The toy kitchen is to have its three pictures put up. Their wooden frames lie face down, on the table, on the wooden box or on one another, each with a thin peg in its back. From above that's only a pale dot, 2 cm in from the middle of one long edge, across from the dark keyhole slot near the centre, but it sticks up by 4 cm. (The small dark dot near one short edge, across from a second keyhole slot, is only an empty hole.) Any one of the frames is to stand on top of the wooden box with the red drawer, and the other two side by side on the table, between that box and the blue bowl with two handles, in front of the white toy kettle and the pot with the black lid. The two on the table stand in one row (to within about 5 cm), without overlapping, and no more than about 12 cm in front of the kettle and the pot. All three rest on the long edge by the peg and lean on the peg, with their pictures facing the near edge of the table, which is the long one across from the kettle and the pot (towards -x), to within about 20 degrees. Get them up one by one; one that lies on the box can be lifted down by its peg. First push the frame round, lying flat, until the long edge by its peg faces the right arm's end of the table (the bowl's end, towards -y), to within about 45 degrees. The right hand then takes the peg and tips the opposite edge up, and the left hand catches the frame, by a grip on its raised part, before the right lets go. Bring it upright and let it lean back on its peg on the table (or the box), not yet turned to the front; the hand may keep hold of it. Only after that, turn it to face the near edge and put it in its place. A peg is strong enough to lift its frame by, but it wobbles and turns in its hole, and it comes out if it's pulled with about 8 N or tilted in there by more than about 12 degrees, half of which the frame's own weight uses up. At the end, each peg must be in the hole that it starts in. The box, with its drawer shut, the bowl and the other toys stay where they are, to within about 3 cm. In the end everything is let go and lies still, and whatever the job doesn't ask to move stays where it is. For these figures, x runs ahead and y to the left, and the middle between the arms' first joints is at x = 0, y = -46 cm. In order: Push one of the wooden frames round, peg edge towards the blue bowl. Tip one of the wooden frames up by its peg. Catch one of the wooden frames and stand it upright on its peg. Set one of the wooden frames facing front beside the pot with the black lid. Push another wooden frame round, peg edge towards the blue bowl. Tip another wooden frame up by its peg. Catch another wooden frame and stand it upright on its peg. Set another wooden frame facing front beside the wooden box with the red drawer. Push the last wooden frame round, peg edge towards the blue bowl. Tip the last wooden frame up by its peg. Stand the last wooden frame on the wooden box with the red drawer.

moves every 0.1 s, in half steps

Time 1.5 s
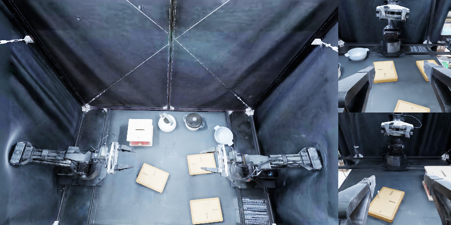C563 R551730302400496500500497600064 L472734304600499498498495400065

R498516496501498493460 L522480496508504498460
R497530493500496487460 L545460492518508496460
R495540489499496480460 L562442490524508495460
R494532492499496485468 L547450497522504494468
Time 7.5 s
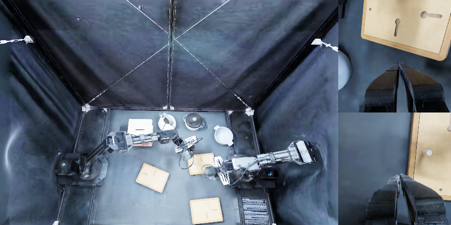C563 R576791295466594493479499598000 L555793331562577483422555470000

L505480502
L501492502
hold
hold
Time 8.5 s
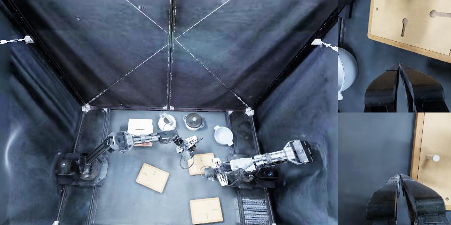C563 R575798294464593493478499598000 L558795332565574484425560471000

R511556504 L488584497497500508500
R511530504 L488560497497500508500
R513516505 L488542497497500508500
R515512504 L488540497497500508500
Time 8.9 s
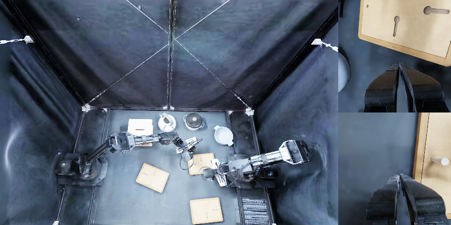C563 R574802294464593493478499598000 L558800332565574484425559471000

R515512504 L488538497497500508500
R513510505 L488538494497500508500
R510508502 L488530497498500505500
R505506502 L493518499
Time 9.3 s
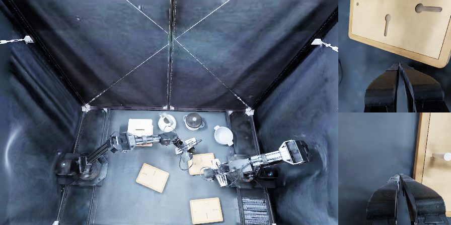C563 R576804294465593493478499598000 L557804331563576483423557470000

R519504522501506497500 L481510483
R535500541499510498500 L468504462501502502500
R535498554499512498500 L467492458500504500500
R529500555500510500500 L475476457500506496500
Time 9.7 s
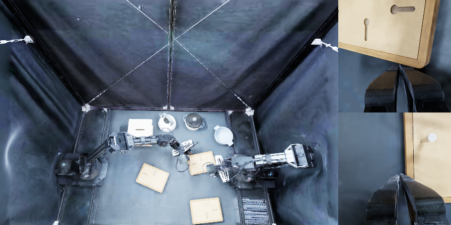C563 R580804300466594495481498598000 L552807329561577483422555469000

R521500552499510498500 L477478458500506496500
R516500552497512499500 L481478456500508496500
R512500552497514499500 L485476450500510496500
R504500554498516501500 L486476447500510496500
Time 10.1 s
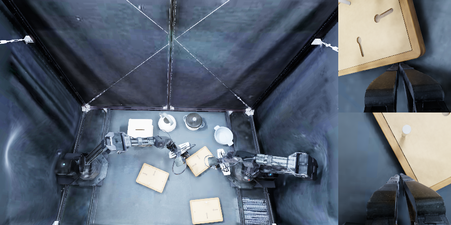C563 R584804311466594497487498599000 L546807324561577481421555471000

R497500553498514501500 L490480447501510497500
R489498552498512501500 L492478446501510497500
R477494553498508501500 L496478446502510495500
R471492554499506503500 L498480445502512495500
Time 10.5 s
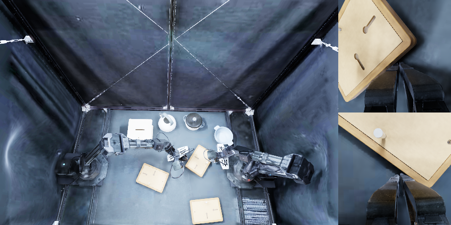C563 R584805320467594498492499600000 L544807318560577478420555475000

R465492552499502503500 L505480446500512496500
R461492552499498503500 L507480446501512497500
R455492550502492504500 L510480446501512497500
R450490548502488504500 L515480448501512497500
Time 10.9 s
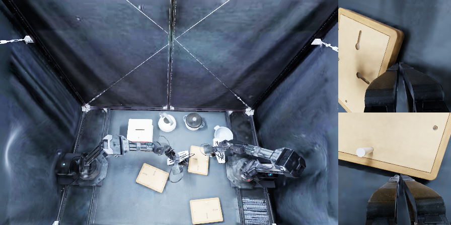C563 R579805328468595497488499599000 L544807311558577475419555480000

R448492540501484502500 L519478451500510496500
R445492538499480503500 L520478455502510495500
R446492531499476503500 L521486456500510496500
R443490530500474504500 L527486458500510496500
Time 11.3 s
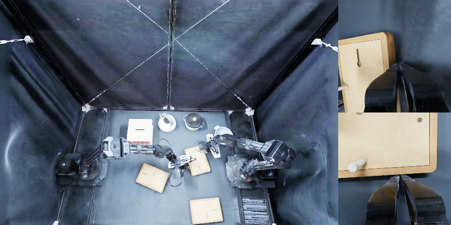C563 R572806333469595493477500597000 L545806305558577473418555483000

R460466519500484504500 L515454475498508496500
R477438511500492504500 L501416488496506497500
R488430493501492497500 L488408517487510491500
R490432478502490490500 L484410545478512482500
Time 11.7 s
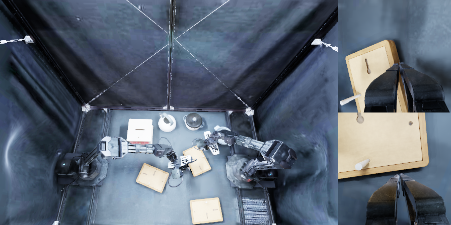C563 R568798334471595489470501595000 L544798303556575464418555487000

R488448466504486485500 L480430565471508476500
R488460461507484483500 L481438567470506475500
R488468466510484484500 L487438551475504472500
R490470474509486487500 L493440537480502472500
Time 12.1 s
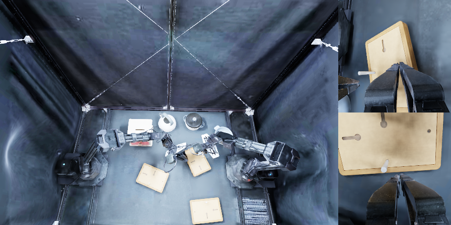C563 R568794328483598490463503593000 L542789315564560452426564481000

R489472481508490489500 L495446527483500475500
R489474487508494494500 L497452521488500479500
R489478490509494496500 L497458517493500481500
R489478492508496498500 L498464514495500485500
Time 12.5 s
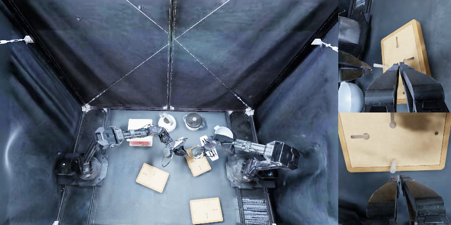C563 R568792325489599493460502592000 L541784319570550449433571477000

R490480494506496499500 L498468510497500488500
R488480494504496500500 L498470510497500488500
R487480495505496502500 L498468510497500488500
R488482494504498500500 L498470510497500488500
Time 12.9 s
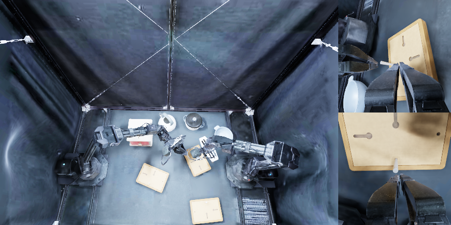C563 R568791324493600495459501591000 L541782322573544448438574475000

R488482494505498502500 L497472508497500490500
R489484496 L499474503498500492500
R488484499 L499480498
R489484501 L499484498
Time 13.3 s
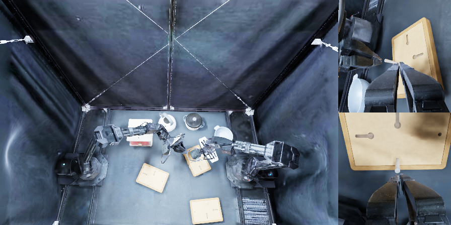C563 R567790324493600496458500591000 L541780323575542448440576474000

R488484499 L499484498
R491488500 L500484496
R496494500 L500484496
R496496502 L498488496
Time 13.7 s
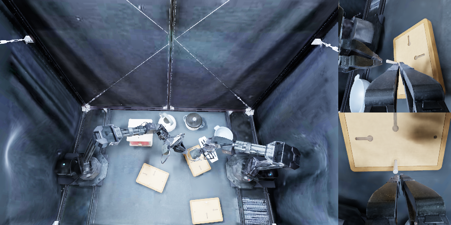C563 R566789324492600497458499591000 L541779323575541448440576474000

L498492496
L498496496
hold
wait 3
R500500500500500500540 L502498499500500500540
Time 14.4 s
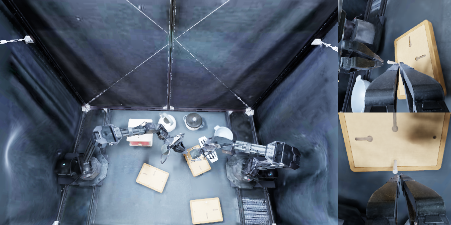C563 R566789324492600497458499591005 L540778323575540448441576474005

R502500499500500500540 L500502500498500501540
R500500500500500500529 L500500500500500500540
R502500499500500500510 L501502502500500500534
L501500502500498500521
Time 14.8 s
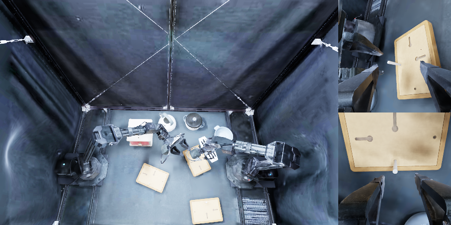C563 R566788324492600497458499591039 L540778323575540447441576474055

L502500499500500500509
hold
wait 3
R503514496
R505524497499502498500
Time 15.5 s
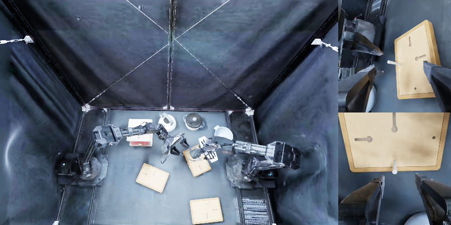C563 R566789324491600498458498591039 L541778323575540448441576474064

R506536495
R505540497
R505540497
R506536495
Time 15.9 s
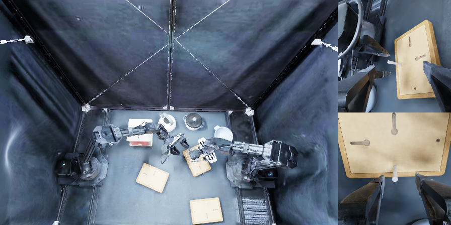C563 R566794324491600498459499591039 L541778323575540448441576474064

R507530497
R506522495
R505520497
R507524497
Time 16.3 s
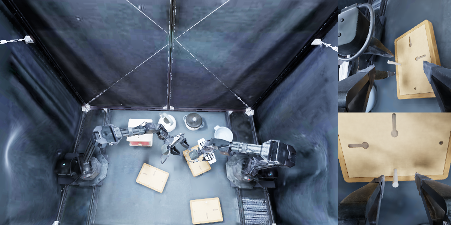C563 R565797324491600497459499591039 L541778323575540448441576474064

R506526495
R507526497
R507518497
R509514496
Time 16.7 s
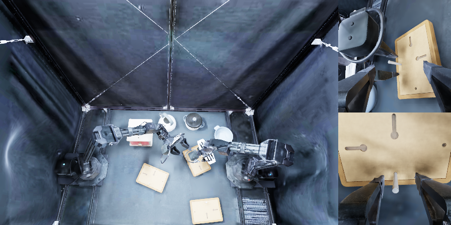C563 R565799324491600497459499591039 L541778323575540448441577474064

R508510498
R510510497
R509510496
R507510497
R507506497
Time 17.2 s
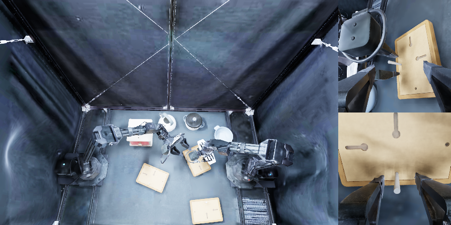C563 R566800323492600497459499591040 L541778323575540448441577474064

R504504498
hold
hold
hold
hold
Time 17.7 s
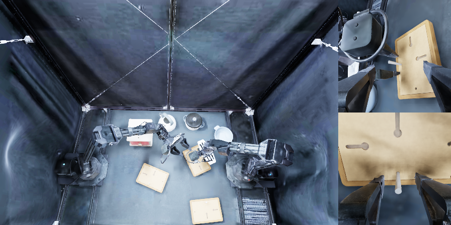C563 R566800323492600497459500591040 L541778323575540448441577474064

R500500500502500499460
R500500500500500500460
R500500500500500500474
R500500500501502502494
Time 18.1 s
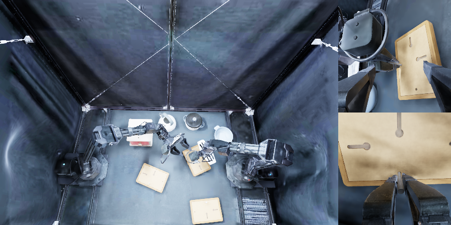C563 R566800323492600497458499591005 L541778323575540448441577474064

R500500500
hold
hold
hold
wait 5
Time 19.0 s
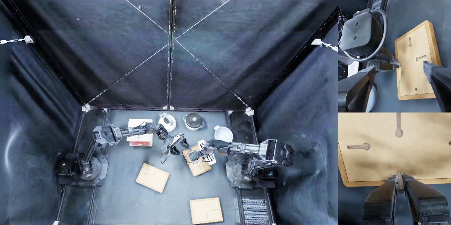C563 R566800323491600497459499591005 L541778323575540448441577474064

R504498500494500510496
R504496505491498522496
R508494507488502530496 L503506496
R508494507484504532496 L508508494
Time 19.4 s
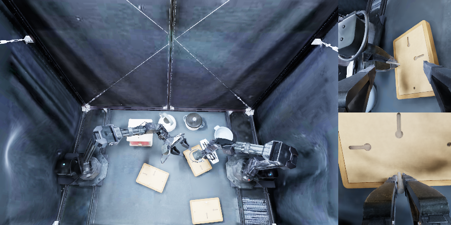C563 R568800323480598491457499590005 L541779323575541448441576474064

R508494507484504532496 L514510491
R508494507483506535496 L516512488
R511496508485506534496 L515510486
R511496508483506533496 L514510489
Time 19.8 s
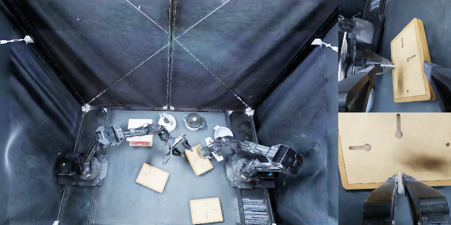C563 R570799324463591484456497590005 L543781322575541448441576474064

R512498507482506531496 L514510487
R513500505482506531496 L516508488500504500500
R512502503480506532496 L516508488
R512502503479506530496 L514510487
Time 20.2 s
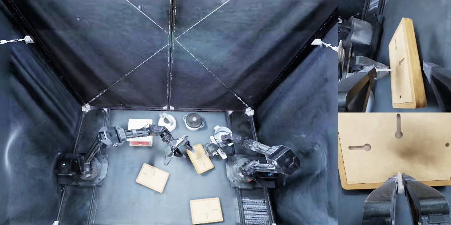C563 R572798326445581477457496590005 L545783321575541447440576474064

R514504502479504530496 L514510487
R515504504479504530496 L514510489
R514510502485504519496 L525518492
R513512498490504507496 L533524500
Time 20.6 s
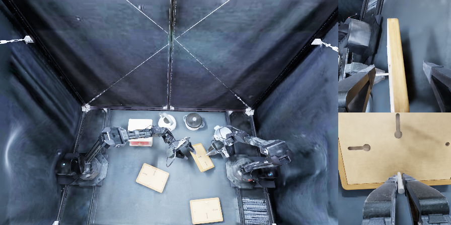C563 R574798327431566471459497591005 L549786320574541447440576475064

R507512497 L524518499
R510514497 L522514500
R513514498 L524514499
R513514500 L524518499
